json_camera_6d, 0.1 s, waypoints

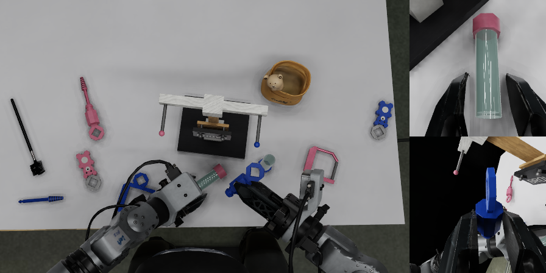R 60 75 831, -78 -58 21, 35 -13 93, 22. L -15 97 1018, 63 -31 71, 57 81 -15, 33. Camera 1028, 0 -18 -98
{"right": {"position": [0.060, 0.075, 0.831], "rotation": [0.514, -0.803, -0.301, 0.347, -0.126, 0.929], "gripper": 0.022}, "left": {"position": [-0.015, 0.097, 1.018], "rotation": [0.529, -0.505, -0.683, 0.571, 0.806, -0.154], "gripper": 0.033}}

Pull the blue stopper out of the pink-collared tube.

{"right": {"position": [0.060, 0.075, 0.832], "rotation": [0.509, -0.808, -0.298, 0.349, -0.123, 0.929], "gripper": 0.000}, "left": {"position": [-0.019, 0.098, 1.009], "rotation": [0.532, -0.497, -0.685, 0.566, 0.811, -0.149], "gripper": 0.036}}
